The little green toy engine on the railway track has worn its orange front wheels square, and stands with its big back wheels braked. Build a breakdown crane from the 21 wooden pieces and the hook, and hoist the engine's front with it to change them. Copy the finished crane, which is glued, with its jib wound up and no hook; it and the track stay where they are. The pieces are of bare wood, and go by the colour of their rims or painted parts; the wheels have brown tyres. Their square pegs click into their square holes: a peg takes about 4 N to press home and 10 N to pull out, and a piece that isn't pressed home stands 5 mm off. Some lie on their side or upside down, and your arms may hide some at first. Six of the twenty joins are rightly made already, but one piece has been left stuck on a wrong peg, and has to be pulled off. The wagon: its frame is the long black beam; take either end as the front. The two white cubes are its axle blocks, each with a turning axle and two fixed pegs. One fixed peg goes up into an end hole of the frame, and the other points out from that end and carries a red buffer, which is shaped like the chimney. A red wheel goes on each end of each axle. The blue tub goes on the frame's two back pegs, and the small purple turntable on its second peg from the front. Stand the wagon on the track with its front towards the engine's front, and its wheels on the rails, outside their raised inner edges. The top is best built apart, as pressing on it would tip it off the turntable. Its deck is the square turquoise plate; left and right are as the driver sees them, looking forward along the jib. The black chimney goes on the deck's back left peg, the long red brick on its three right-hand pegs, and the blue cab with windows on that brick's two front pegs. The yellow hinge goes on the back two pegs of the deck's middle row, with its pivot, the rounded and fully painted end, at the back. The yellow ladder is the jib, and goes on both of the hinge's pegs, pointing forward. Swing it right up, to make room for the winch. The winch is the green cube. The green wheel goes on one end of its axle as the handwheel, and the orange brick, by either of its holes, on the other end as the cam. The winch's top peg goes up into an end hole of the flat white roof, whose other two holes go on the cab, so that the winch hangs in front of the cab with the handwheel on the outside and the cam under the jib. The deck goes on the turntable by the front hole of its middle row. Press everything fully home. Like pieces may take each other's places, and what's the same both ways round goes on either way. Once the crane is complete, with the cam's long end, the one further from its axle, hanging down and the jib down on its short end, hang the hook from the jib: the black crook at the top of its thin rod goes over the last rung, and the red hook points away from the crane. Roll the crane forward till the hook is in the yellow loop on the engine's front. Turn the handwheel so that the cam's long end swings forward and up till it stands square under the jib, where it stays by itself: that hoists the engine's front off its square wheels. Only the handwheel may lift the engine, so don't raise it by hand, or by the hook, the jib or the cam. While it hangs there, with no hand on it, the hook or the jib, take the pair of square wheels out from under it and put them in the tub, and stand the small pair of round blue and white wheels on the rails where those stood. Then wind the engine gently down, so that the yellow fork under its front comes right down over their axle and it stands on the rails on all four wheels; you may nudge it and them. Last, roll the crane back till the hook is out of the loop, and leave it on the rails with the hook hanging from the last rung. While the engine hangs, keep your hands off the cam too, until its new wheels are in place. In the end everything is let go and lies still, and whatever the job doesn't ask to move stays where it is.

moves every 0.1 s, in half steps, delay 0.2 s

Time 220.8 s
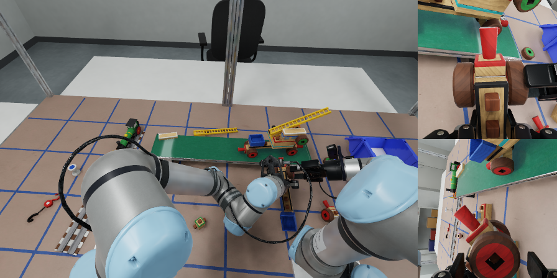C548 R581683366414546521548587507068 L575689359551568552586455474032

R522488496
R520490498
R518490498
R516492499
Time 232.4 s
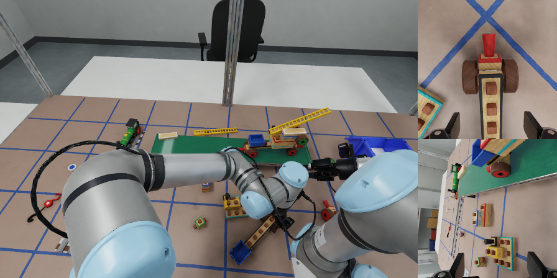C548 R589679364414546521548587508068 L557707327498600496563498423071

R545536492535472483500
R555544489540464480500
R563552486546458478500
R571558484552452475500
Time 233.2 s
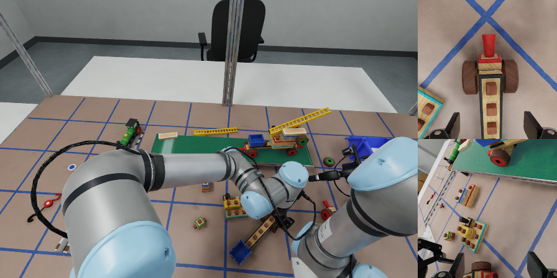C548 R599688361417553513553571547068 L557707327498600496563498423071

R596576469562432478500
R595576467560432480500
R597576465559430483500
R595574463557432485500
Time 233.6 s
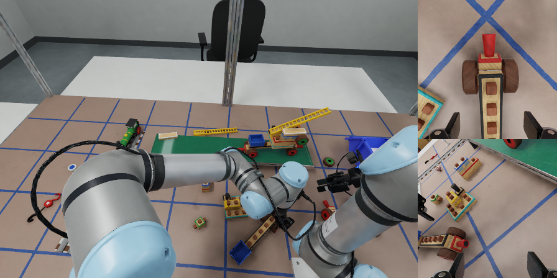C548 R610697358420559505542550576068 L557707327498600496563498423071

R591572462555432487500
R587568462551436489500
R581564465547438492500
R575558465542444494500
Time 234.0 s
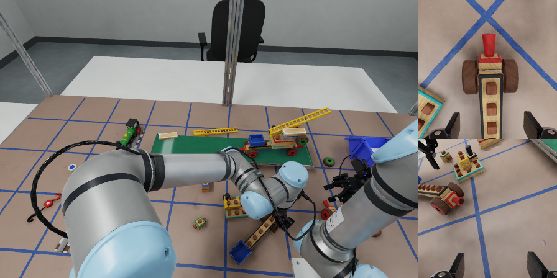C548 R621706353424564498520527594068 L557707327498600496563498423071

R568552470536450495500
R558544473530458497500
R548536478524466498500
R535526483516476499500
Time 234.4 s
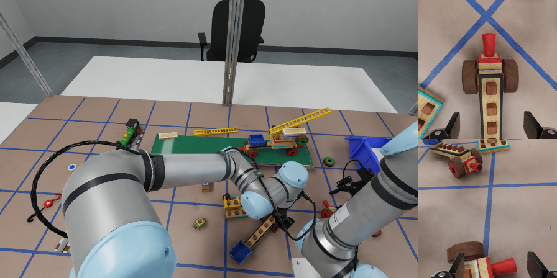C548 R630713349427568492497509600068 L557707327498600496563498423071

R523518490510484499500
R515510493506492499500
R510506497
R506504497
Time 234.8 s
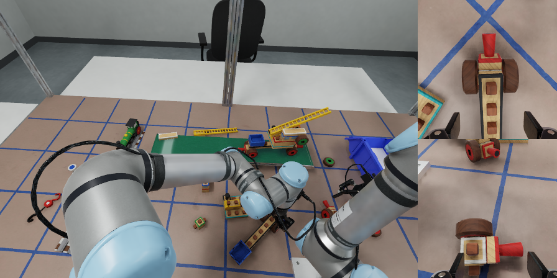C548 R634716347428569488485501599068 L557707327498600496563498423071

R504502500
hold
hold
hold
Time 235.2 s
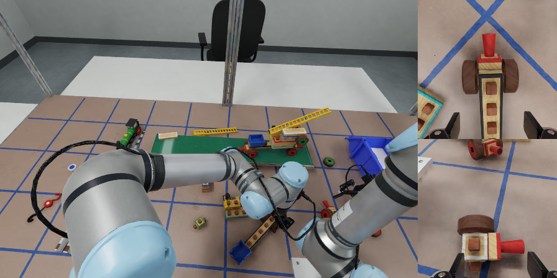C548 R635717347429569488484500599068 L557707327498600496563498423071

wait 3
R500500500500500500520
R500500500500500500520
R500500500500500500520
R500500500500500500520
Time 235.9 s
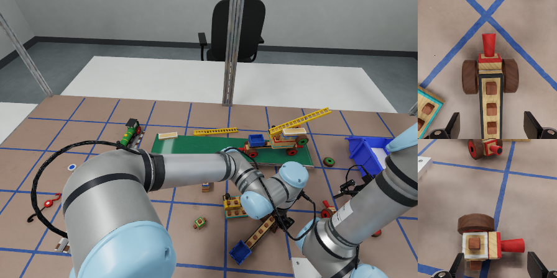C548 R635717347429569489484500599068 L557707327498600496563498423071

R500500500500500500514
hold
hold
hold
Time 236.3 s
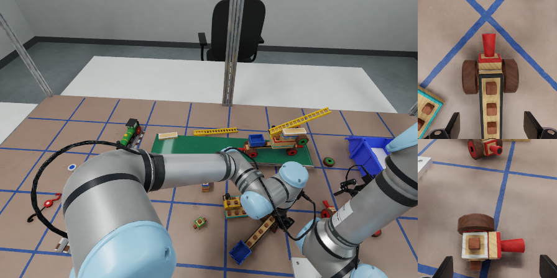C548 R635717347429569489484500599088 L557707327498600496563498423071

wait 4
R492508499
R484518497500498500500
R480522496
R471528495
R467530495
R469526495
R469526495
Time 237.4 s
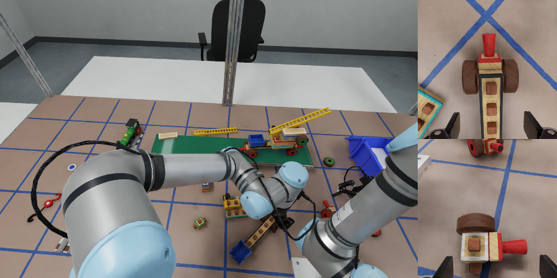C548 R633719347429569488484500599088 L557707327498600496563498423071

R470526497
R470526497
R476520496
R478518498
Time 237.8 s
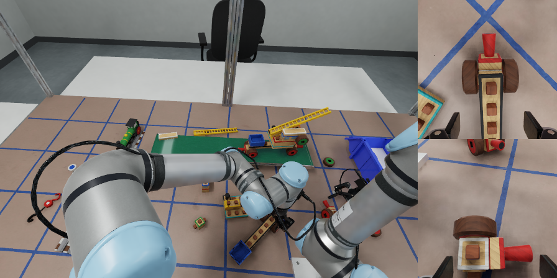C548 R630722346429569488484500599088 L557707327498600496563498423071

R480516498
R484512497
R486510497
R488508499500498500460
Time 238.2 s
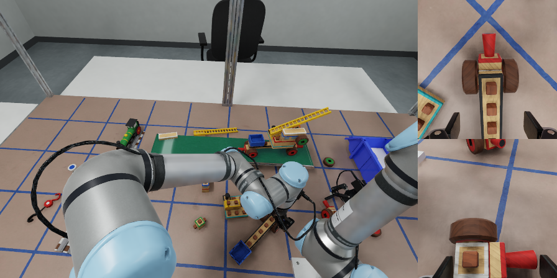C548 R628724346429569488484500599088 L557707327498600496563498423071

R492506499500498500460
R494504501500498500460
R494502501
R494502501500498500460
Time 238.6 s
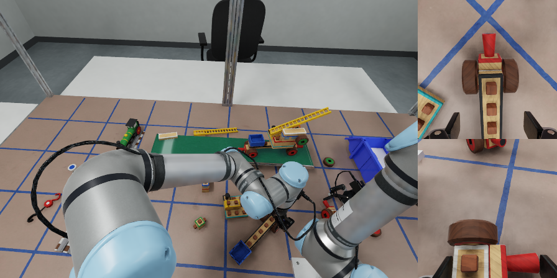C548 R627725345429569488484500599085 L557707327498600496563498423071

R494500501500498500460
R496500500500498500460
R496500498500498500460
R496500498
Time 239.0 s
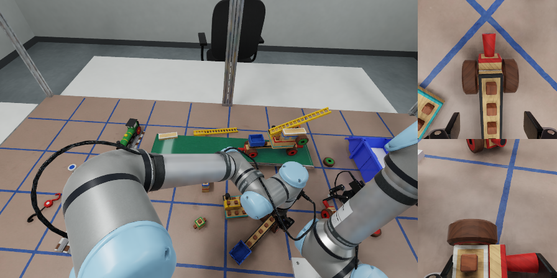C548 R627725345429569488483500599079 L557707327498600496563498423071

R496500498
R496500498
R496500498
R496496498
R496490498
R496480498
R496468500
R496470500
R498464502
R498460500
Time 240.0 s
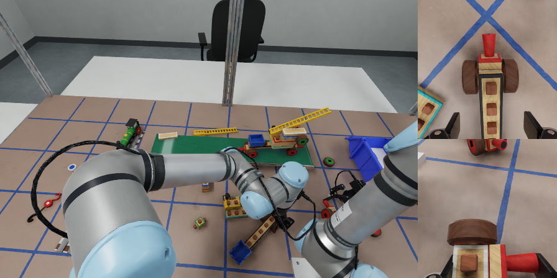C548 R626724345429569488483500599079 L557707327498600496563498423071

R498468500
R498476500
R498486500
R498492500
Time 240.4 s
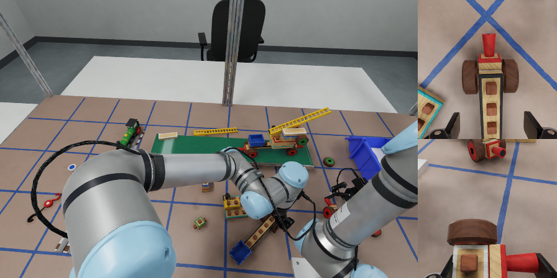C548 R626720345429569488483500599079 L557707327498600496563498423071

R498496500
hold
hold
hold
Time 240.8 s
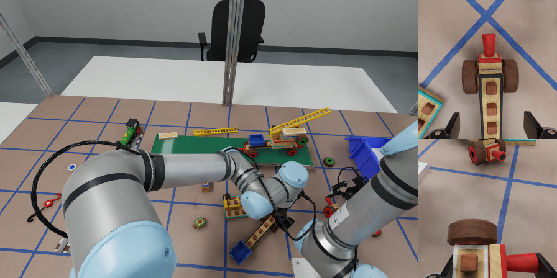C548 R626718345429569488483500599079 L557707327498600496563498423071

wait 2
R502492500494502499490
R508462495479506494490
R513424491461512487490
R519386486444516483490
R518366482438516478490
R514376483446514479490
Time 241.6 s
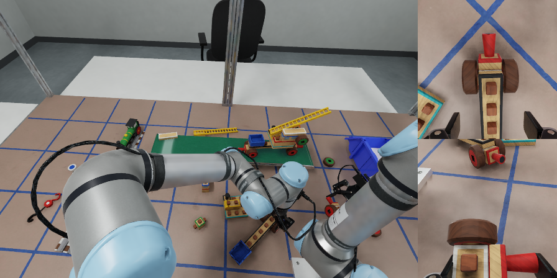C548 R627714345430570484485508599079 L557707327498600496563498423071

R509408487460510484490
R505440491477506490490
R503468494488504495490
R502484496494502497490
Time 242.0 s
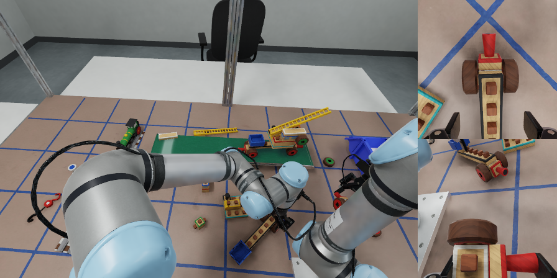C548 R629700343435570472492530595079 L557707327498600496563498423071

R500492498
R500494500
hold
hold
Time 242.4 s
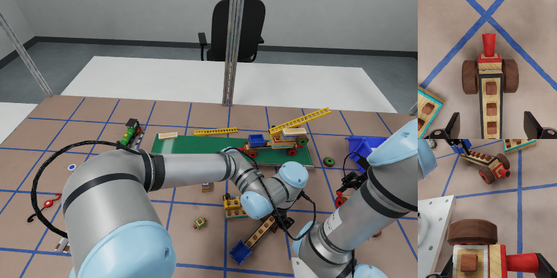C548 R629698343436570470493534594079 L557707327498600496563498423071

hold
R500502498
R500504496496502498490
R501508492489504495490
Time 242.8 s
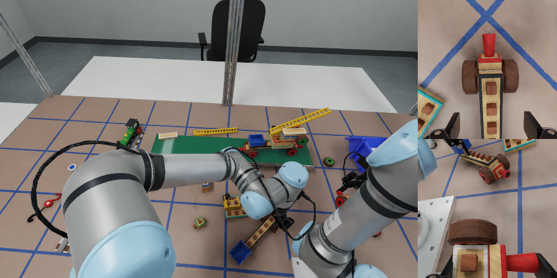C548 R629697343436570470494535594079 L557707327498600496563498423071

R501512488483506491490
R500518482475508486490
R502522478466510483490
R504526474460510478490
R505530469453512472490
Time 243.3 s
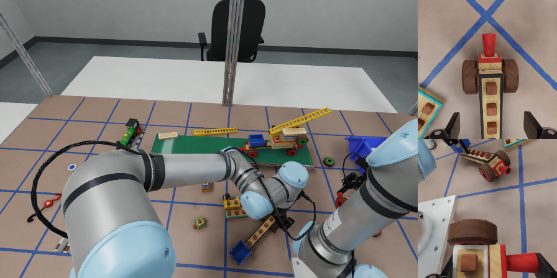C548 R629698341438571467497541591079 L557707327498600496563498423071

R507532465449514466490
R509534463444516459490
R513534461442518453490
R514534461441518447490
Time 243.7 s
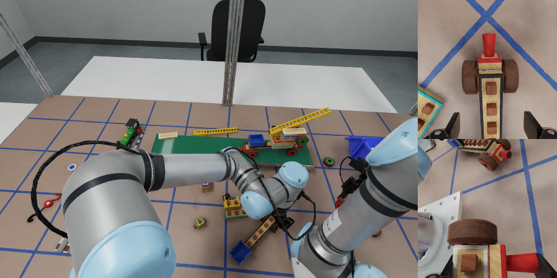C548 R630701338444570457507556582079 L557707327498600496563498423071

R519534462440520441490
R523534464442520437490
R525534466444520431490
R529532467447518426490
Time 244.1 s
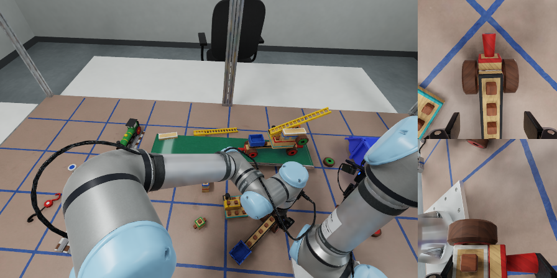C548 R632705333454569443526571565079 L557707327498600496563498423071

R531530469451518422490
R534528473455516420490
R534526477458516417490
R535524483462514417490
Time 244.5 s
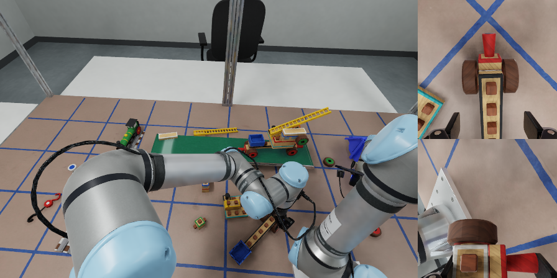C548 R635708329470566431552572545079 L557707327498600496563498423071

R535522487468514417490
R535520491473512418490
R536518495479510420490
R534516497483508423490
